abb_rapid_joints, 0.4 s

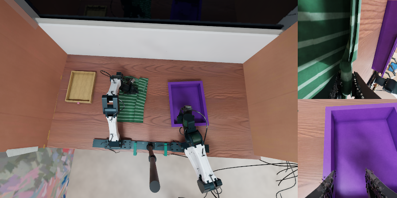R joints 18 43 39 -38 12 11, 252 -211 198, 75 2 -66, 3 -100 0, 37. L joints 1 141 107 -72 52 13, 420 139 49, -13 -78 -61, 2 -62 79, 11. Camera 73 19 1164, 26 1 -97, 4 -100 0
T_ROB_R: MoveAbsJ [18.4,43.4,39.3,-38.3,12.2,10.7], vmax, fine, tool0;
T_ROB_R: g_MoveTo 37.2;
T_ROB_L: MoveAbsJ [0.9,141.0,107.3,-71.9,51.9,12.6], vmax, fine, tool0;
T_ROB_L: g_MoveTo 11.3;

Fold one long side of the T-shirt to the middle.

T_ROB_R: g_MoveTo 37.8;
T_ROB_L: MoveAbsJ [1.8,140.2,108.3,-71.2,52.2,14.4], vmax, fine, tool0;
T_ROB_L: g_MoveTo 0.0;
